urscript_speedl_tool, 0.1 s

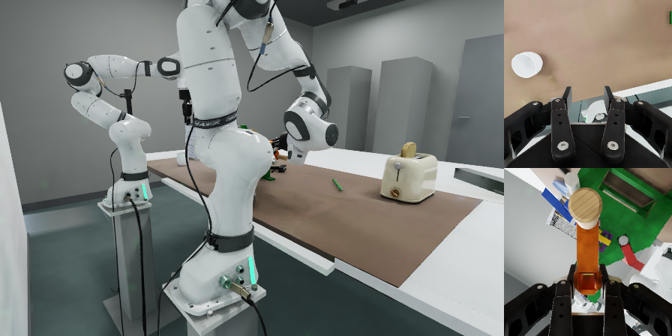R 78 136 1082, -48 20 85, -69 52 -51, 31. L -349 55 1414, -1 100 1, 41 1 -91, 44. Camera 327, 0 22 98, 100 0 0

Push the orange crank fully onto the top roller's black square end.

speedl(in_tool([-0.006, 0.000, 0.023, 0.00, 0.00, 0.00]), a=5) # right
rq_move(254) # right
speedl(in_tool([0.003, -0.004, 0.003, -0.02, 0.00, 0.00]), a=5) # left
rq_move(124) # left
